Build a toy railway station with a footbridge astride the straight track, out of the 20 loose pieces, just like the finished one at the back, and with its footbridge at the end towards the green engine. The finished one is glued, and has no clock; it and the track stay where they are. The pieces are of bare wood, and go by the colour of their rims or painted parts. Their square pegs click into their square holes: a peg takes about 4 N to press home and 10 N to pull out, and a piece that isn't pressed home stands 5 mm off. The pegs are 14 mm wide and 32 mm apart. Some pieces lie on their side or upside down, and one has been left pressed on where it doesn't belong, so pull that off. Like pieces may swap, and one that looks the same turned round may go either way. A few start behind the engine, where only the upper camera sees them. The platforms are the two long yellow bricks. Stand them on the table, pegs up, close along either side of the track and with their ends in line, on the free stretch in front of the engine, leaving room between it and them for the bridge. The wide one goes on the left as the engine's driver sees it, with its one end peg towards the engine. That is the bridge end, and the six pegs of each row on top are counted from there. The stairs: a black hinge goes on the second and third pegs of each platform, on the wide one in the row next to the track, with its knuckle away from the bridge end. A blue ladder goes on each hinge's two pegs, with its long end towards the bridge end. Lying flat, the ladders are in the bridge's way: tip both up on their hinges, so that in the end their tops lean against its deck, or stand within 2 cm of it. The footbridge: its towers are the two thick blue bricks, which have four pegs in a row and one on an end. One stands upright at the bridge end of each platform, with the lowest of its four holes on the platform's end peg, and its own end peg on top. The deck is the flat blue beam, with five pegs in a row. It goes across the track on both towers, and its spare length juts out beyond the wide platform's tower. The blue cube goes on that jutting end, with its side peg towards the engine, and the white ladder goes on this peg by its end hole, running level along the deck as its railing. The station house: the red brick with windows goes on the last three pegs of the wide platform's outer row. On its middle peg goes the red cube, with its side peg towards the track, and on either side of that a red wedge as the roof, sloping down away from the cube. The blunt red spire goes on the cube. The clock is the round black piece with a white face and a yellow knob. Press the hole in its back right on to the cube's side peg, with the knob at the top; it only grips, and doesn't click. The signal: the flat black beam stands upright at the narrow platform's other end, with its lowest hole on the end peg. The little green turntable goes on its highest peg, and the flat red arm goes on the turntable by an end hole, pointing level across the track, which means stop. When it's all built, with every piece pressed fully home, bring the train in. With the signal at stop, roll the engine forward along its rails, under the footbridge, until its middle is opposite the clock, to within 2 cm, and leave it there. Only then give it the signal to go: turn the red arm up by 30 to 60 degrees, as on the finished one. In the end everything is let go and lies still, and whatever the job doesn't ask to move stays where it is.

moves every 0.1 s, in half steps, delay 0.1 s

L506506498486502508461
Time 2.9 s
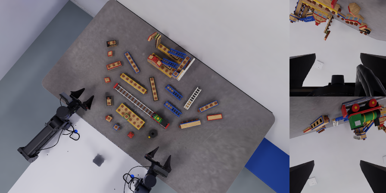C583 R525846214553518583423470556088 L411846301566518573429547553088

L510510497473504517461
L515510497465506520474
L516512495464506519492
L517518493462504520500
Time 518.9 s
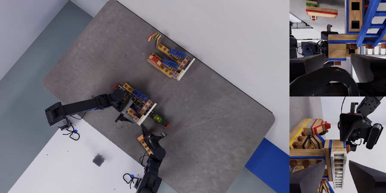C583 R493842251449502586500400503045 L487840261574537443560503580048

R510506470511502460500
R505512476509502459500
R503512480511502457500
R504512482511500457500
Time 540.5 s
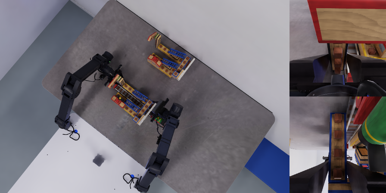C583 R504857284433549555436499423031 L460871314569546444439496421032

R500506497499500498490 L500498500
R500500500 L500500500
R498498501500500500490 L498500501501500502490
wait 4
R500498500500500500519 L500500500500500500515
R500498500500500500519 L500500500500500500515
R498498501500498500516 L500500500500500500513
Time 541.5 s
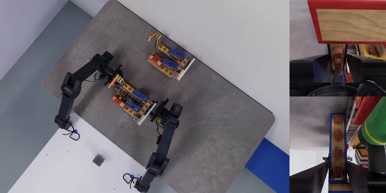C583 R504858284434550555436499424040 L460871314569547444439496421038

R493488500505496504500
R493488500506496505500
R493488500506496505500
R496490501505496504500
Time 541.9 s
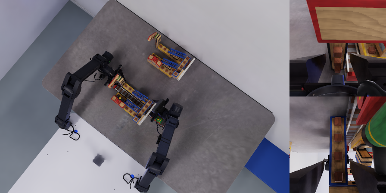C583 R504859284434551555435498424048 L460871314568547444439496421045

R497490500 L500496500
R502492499 L498494501
R517482485501500502500 L485476511
R531472475 L475460520
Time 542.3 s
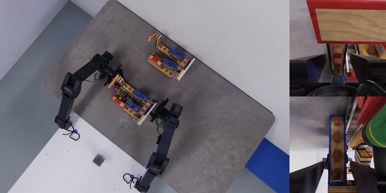C583 R504858284433550555437499423048 L460870314568546444438495421045

R547466459502510499500 L454452521508496504500
R548460450506516498500 L441456513515494511500
R541460458509516499500 L444466508517496513500
R538458460512518499460 L443474507519494516500
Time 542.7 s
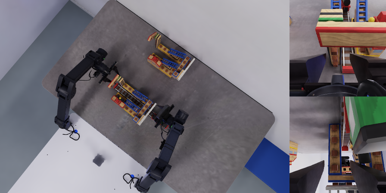C583 R513856275438553558431498428049 L452861317569551448441499419045

R536456454513522498460 L438478503521492519500
R537456456516524498471 L442476505523492518500
R539458459518526497491 L440474502527492517500
R541464455516528498500 L432476495529490519500
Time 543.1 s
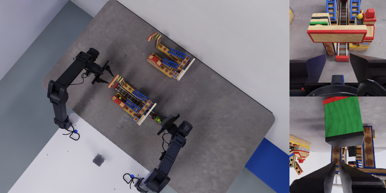C583 R520853264449552568421503439004 L442855317565563459444504417045

R536464464516524498500 L442480498525490517500
R536470464517524500500 L444480494525490514500
R537476459517526500500 L439480485526490516500
R534476465516522501500 L445478486525490514500
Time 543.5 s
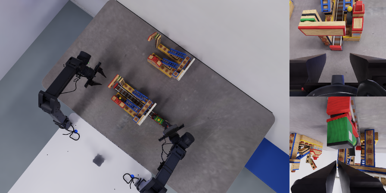C583 R527852255463550578412507454003 L431850314561574473448512416045

R525494470515522504500 L445478486528490514500
R519512469513524508500 L443482482531490515500
R514510475511520509500 L450482489528490512500
R505504496510510507500 L458484493526490508500
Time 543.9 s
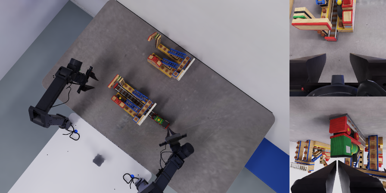C583 R532857246475547585405505469003 L421845309556582489451522416045

R494506509509504509500 L462488495523490508500
R490510510507502510500 L465486496522492506500
R490504510509502509500 L472490498519492506500
R494492512509500506500 L480494502514494505500
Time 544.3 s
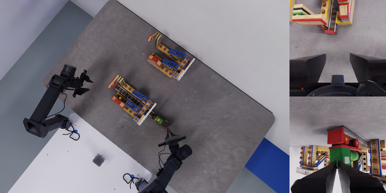C583 R532863245478546586403500475003 L415842306554584501454531417045

R495486516510498503500 L482494503514496505500
R494484519508498501500 L484494505512496503500
R494484522508498501500 L482494503512496503500
R494484522508498501500 L484494505514496505500
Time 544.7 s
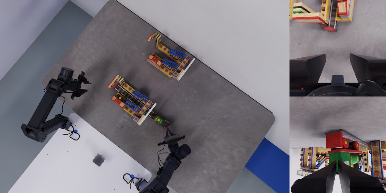C583 R531865247478546586403498476003 L413841305553584507456535418045

R494484519508496501500 L482494503514496505500
R494484519508496501500 L484492505515494504500
R495482516508498501500 L487496507510496503500
R498476514510498500500 L493498510507498503500
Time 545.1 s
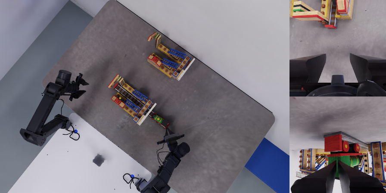C583 R530867248477546586403497476003 L410840303552585513456539419045

R498474511510498500500 L495500511
R497476510507496500500 L495500511
R497478510507496500500 L495500511
R496478508507496500500 L497500510
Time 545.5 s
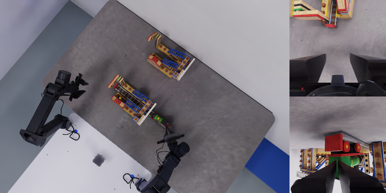C583 R530867249478546586403498476003 L410840304552585513457539419045

R496478508507496500500 L497500507
R497484507507498500500 L499500506
R498490504
R498496501
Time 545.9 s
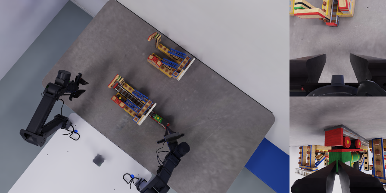C583 R530864250477543587403499475003 L410840305551585515457540419045

hold
hold
hold
hold
hold
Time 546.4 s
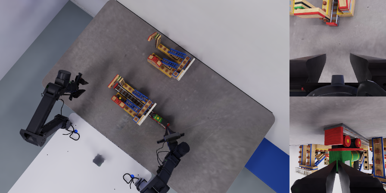C583 R530864250477542588403499475003 L410840305551585515457540420045

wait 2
R490500510502492503500
R479500518504486505500
R467500526507478507500
R464498529510476507500
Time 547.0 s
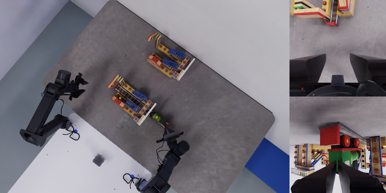C583 R527864252471540587405496470003 L410840305551585515457540420045

R461498531512474506500
R462496533512474506500
R462498533512474506500
R462498533514474505500
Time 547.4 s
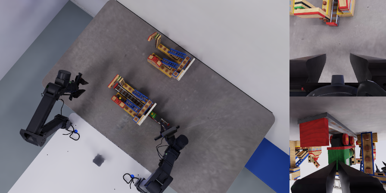C583 R519864258455533583411493455003 L410840305551585515457540419045

R462498533514474505500
R462498533514474505500
R462498533514474505500
R461500531514474505500
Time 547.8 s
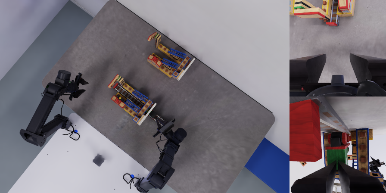C583 R512864264440524577420493440003 L410840305551585515457540419045

R462500530514474505500
R462500530514474505500
R462500530514478505500
R461500531511482505500
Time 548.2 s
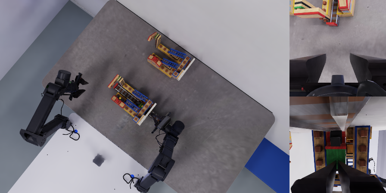C583 R505864270428516567431496427003 L410840305551585515457540419045

R462500533507490503500
R465500530
R479502522
R487504519
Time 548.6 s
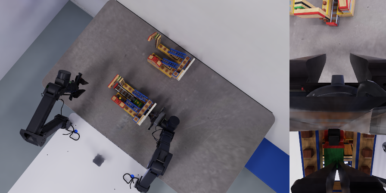C583 R497863274422511562437499422003 L410840305551585515457540419045

R490508520
R487508519
R489506518
R495504514
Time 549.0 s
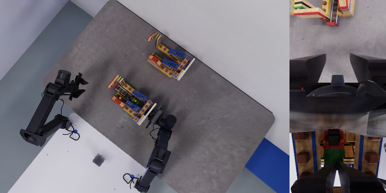C583 R494863277422511562437498422003 L410840305551585515457540419045

R495504514
R495506514
R493506517
R495506516
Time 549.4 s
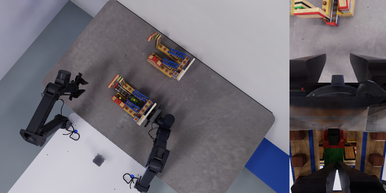C583 R492863278422511562437498422003 L410840305551585515457540419045

R498506511
R503506508
R506506505
R506506505
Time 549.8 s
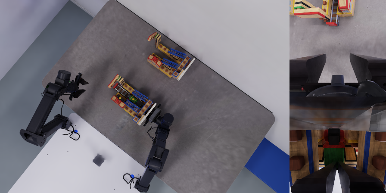C583 R490863280422511562437498422003 L410840305551585515457540419045

R506506505
R506506505
R505506504
R504504502
hold
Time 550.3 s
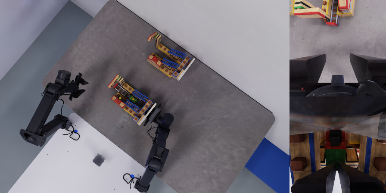C583 R491864280423512563436498423003 L410840305551585515457540419045

hold
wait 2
R517500485500498497500 L516488495498502501464
R536500471499498496500 L534478493496506505464
R553498457 L552480487491510509477
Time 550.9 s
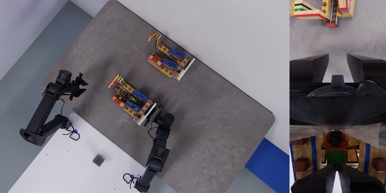C583 R493865279424513563436497423003 L412839304551585514455540420024

R555496450 L561490483487512512495
R548496450 L560498481485512513500
R539490452496504501500 L561498483486510515500
R534484451490510500500 L566500482487510517500
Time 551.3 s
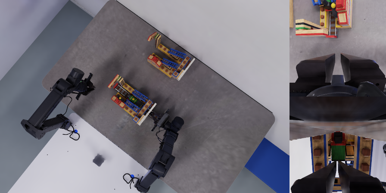C583 R504865271425515564435497424003 L424836302545589504445531423008

R531482450487514499500 L570500481489510518500
R526486454483518497500 L568502481491506519500
R521486458482520496500 L568504481494504519500
R519484461482520496500 L566506482494504519500
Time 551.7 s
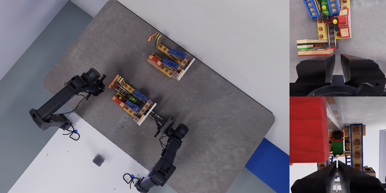C583 R510861262432522570428492432003 L438836299536593496436521426008

R519484461482522496500 L566510482494500519500
R518484460482522496500 L566514482497498520500
R519482461483522497500 L565516480498496521500
R519484461485524496500 L561524483502494523500
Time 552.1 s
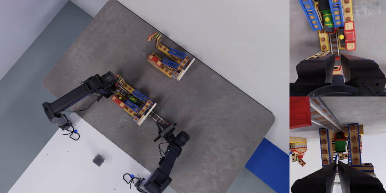C583 R514858256443532576418490443003 L452837296526596493433513427008

R518484460485526496500 L558532485503492525500
R519484461485524496500 L557536486503490525500
R521482460486526495500 L548546488504486526500
R521482458485528493500 L542554487506484528500
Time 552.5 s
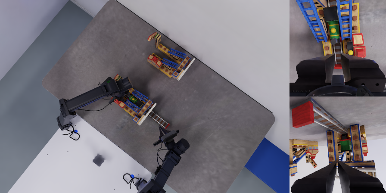C583 R519854248457541581410489458003 L466842293514599497433507426008

R519482461488526494500 L535554490507484527500
R523480456490528493500 L527560493506486523500
R526478447489534491500 L521566495509488519500
R530474443489538488500 L509564499505492514500
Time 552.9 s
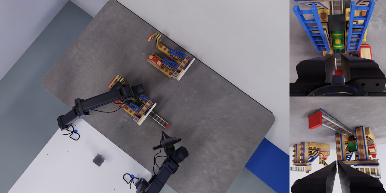C583 R523851241475549584403493475003 L474852291502600502439503421008

R530476443490540490500 L501556502503496508500
R530478443491540491500 L494534505
R529476442491542491500 L494516505
R530474443493542490500 L494502505
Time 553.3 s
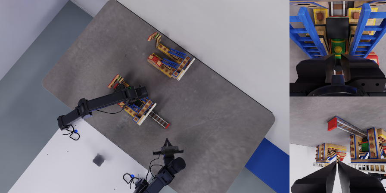C583 R529845230501554584400501501003 L475861290498600503440502420008

R529476444494540492500 L492500503
R520486463496526495500 L492500503
R515488469498522497500 L493500500
R515486469499522496500 L496500501
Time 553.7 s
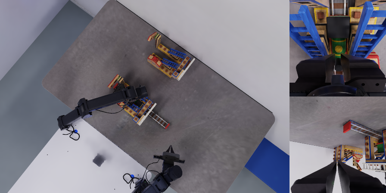C583 R534841221522557579403507522003 L475861291498600504440502420008

R515484469499522496500
R511488475500518497500
R509490479500516497500
R508490484500514497500
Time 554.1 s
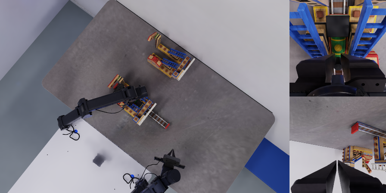C583 R537839216533557575406510533003 L475860291497600504440501420008

R507490485500512497500
R507490485502510499500
R508488487502510499500
R506488488500510497500
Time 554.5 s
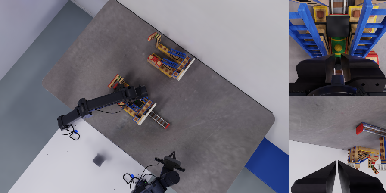C583 R538839213538558572409511540003 L475860291497600504441501420008

R504488492502506496500
R502488499
R501490502
R500490503
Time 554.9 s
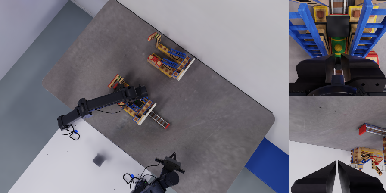C583 R539838212541558570410511543003 L475860291497600504441501420008

R500490503
R500490503
R501490502
R501492502
R501494502
hold
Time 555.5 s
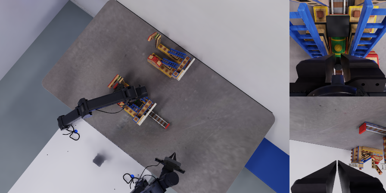C583 R539837212542557571411512543003 L475860291497600504441501420008

hold
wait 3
L485500511505498504500
L472500520512498506500
L466498527516500508500
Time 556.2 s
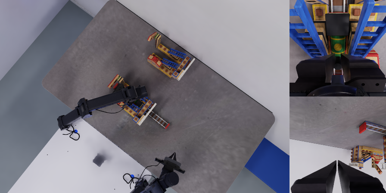C583 R539837212542556571411512543003 L473861292495600505441501419008

L467492529517500507500
L470494530515500507500
L470494530515500507500
L480494520511500505500
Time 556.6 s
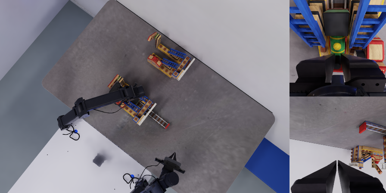C583 R539837212542556571411512543003 L467862296489598514441505419008

L482494516511502505500
L483494515510502503500
L482494516510502503500
L485494513508502501500
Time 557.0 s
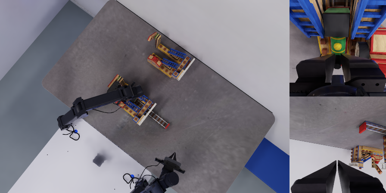C583 R539837212542556571411512543003 L463862299485597520441508420008

L488494511508502501500
L488492511507502503500
L488492511507500503500
L487494512507500503500
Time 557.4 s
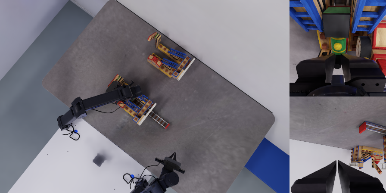C583 R539837212542556571411512543003 L461862301483596524441510420008

L488494511506500501500
L493494507
L498494504
L501494502
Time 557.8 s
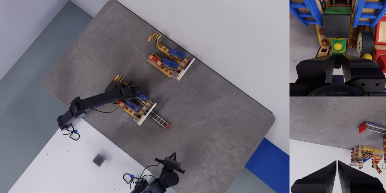C583 R539837212542556571411512543003 L459862303482595526441511420008

L501494502
L500492500
L500494500
hold
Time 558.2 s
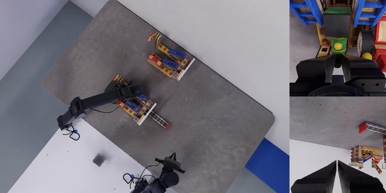C583 R539837212542556571411512543003 L459861303482595526441511420008

hold
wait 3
L505478494
L509456489500498497500
L519436491501494484500
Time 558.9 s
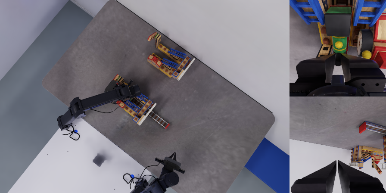C583 R539837212542556571411512543003 L460858303484595527441512421008

L522432496502490472500
L528430504502490462540
L533436511501488457540
L520448520500490456528
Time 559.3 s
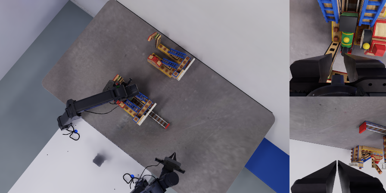C583 R539837212542556571411512543003 L464846303499596529447525419030

L502454523498490457509
L485458531500494456500
L475464533502496454500
L464470539506498454500
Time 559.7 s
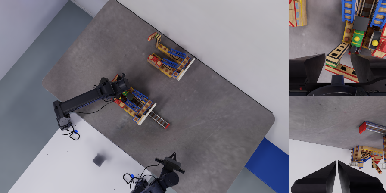C583 R539837212542556571411512543003 L462838307522593531461537416048

L458472541510498453500
L453472541517500455500
L453472541520500456500
L459472539524502458500
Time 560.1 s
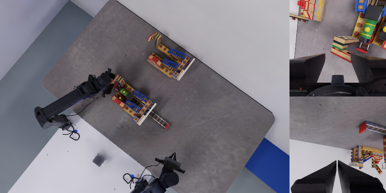C583 R539837212542556571411512543003 L451835314543582538475551418048

L463474537528504460500
L470476530532508462500
L473478524533510464500
L483482515535512467500
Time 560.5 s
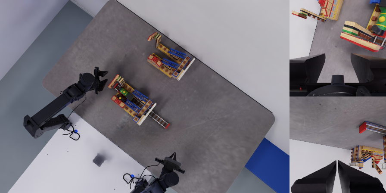C583 R539837212542556571411512543002 L441835320559564549488567427048

L489486508538514467500
L500492497538520470500
L507494493540522473500
L513496483541526475500
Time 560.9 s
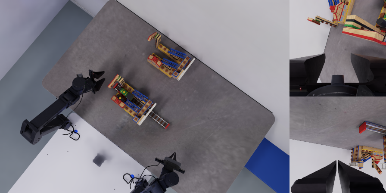C583 R539837212542556571411512543002 L438838321571544554495581441048

L511498482542526477500
L512500479545526480500
L511502477546526482500
L511502477543526484500
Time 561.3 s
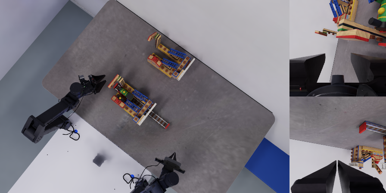C583 R539837212542556571411512543002 L438844318582525551497592460048

L509496479539524486500
L508492480535520490500
L507486485524514492500
L505488486520512493500
